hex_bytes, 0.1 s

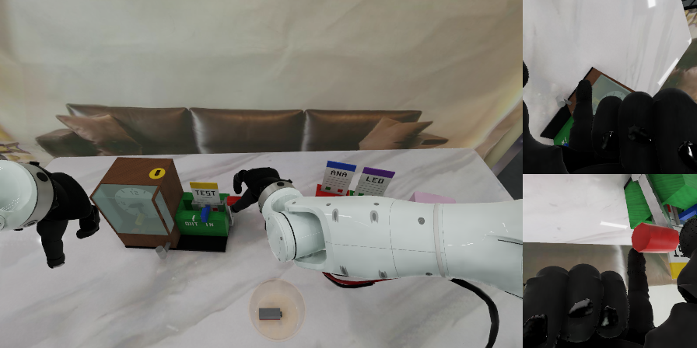R -57 475 395, -70 71 4, -6 0 -100, 39, tips -12 -132 188, -2 -182 183, -8 -135 90, 7 -131 85, 13 -128 73. L -342 379 221, -33 86 -38, -10 37 92, 55, tips -42 124 186, -35 191 179, -19 137 89, -7 134 78, 6 123 69. Camera 617, -1 70 71, 100 1 0

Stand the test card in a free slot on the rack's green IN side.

6DE7D57B880C8F87EA9CE800800800800800800800800800800800800800800800800800800800800800624800800800800800800800800800800800800800800800
